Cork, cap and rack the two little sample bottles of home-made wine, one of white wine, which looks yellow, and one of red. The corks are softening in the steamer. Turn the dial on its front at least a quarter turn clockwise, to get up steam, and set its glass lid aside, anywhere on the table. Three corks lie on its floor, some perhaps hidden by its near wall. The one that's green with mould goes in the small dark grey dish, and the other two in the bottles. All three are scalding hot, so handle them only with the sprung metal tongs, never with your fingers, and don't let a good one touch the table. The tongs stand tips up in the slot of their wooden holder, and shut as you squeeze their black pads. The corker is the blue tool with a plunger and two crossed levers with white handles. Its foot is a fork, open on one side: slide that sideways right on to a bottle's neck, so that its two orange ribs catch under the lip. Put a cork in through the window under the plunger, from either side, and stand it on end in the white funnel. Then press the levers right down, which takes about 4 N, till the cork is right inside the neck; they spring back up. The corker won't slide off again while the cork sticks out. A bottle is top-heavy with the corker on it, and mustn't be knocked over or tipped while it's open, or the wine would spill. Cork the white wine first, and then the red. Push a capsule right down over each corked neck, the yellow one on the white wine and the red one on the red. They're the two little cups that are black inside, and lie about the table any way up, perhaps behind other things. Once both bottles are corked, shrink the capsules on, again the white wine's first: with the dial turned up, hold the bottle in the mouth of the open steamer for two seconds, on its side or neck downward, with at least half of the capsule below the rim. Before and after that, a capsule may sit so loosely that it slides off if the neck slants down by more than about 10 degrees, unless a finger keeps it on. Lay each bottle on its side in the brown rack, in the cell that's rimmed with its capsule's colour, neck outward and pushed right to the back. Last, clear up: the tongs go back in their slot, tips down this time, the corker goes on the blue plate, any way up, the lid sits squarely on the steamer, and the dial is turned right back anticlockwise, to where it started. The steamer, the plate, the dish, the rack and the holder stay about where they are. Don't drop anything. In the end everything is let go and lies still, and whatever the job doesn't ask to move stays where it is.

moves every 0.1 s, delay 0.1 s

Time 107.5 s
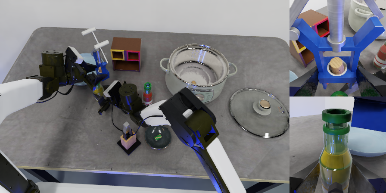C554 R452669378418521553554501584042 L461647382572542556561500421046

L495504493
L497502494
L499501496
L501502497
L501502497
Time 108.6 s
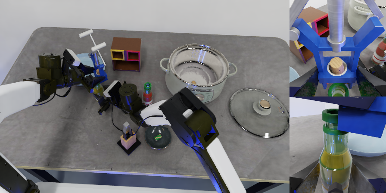C554 R452669378418521553554501584042 L460648381572542555561499421046

L500504500
L500505500
L500505500
L500504500
L500504500
L500504500
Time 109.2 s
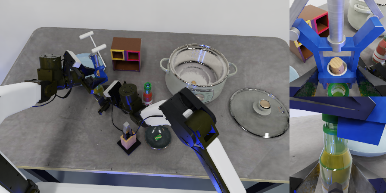C554 R452669378418521553554501584042 L460650381572542555561499421046

L500504500
L500505500
L500507499
L500507499
L499506499
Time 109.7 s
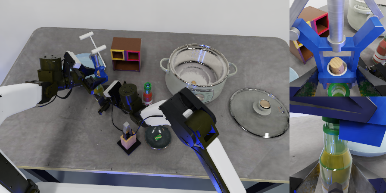C554 R452669378418521553554501584042 L460650381573540555561500420046

L499506499
L499507499
L499507499
L500500500500500500490
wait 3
L498500498
L495500496
L496501497
L495501496
L494501495
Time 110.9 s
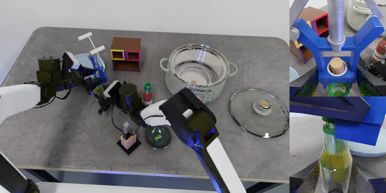C554 R452669378418521553554500584042 L459650380573540555560500420046

L495501497
L495501497
L494501495
L495501496
L495501497
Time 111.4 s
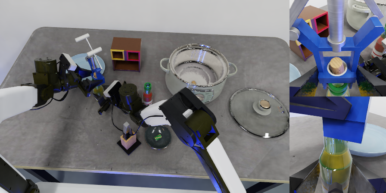C554 R452669378418521553554500584042 L457650378573540555560500420046

L494501496
L495501497
L494501497
L493501496
L495501497
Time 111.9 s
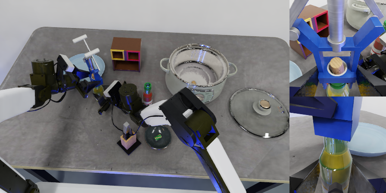C554 R452669378418521552554500584042 L455650377574540555560500420046

L494501497
L492501495
R501500502 L493501496
R502500504 L495501499
R503500506 L496501500
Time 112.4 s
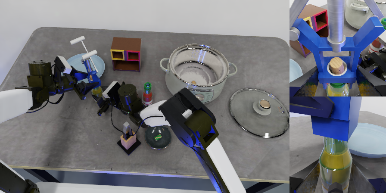C554 R451669377416521551552500586042 L454650375574539555559500420046

R503500505 L496501500
R503500505 L496501500
R503500505 L496501500
R503500505 L496501500
R503500505 L500500500500500500490
R503500505
R503500505
R503500505
R503500505 L502500502
R503500505 L504500504
R503500505 L505499504
R502500503 L504499503
R501500502 L502500501
L502500501
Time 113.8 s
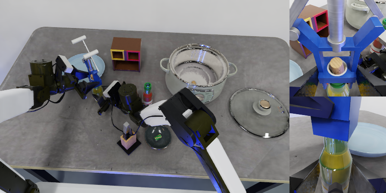C554 R451669378417522551553501585042 L455650376574540555559501420046

L502500501
hold
hold
hold
hold
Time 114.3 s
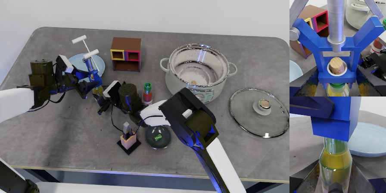C554 R452669378417522552554501584042 L455650376574539555559501420046

R500500500500500500525
R500500500500500500525
R498499497500498501516
R493497491500496501500
R493496491500495501500
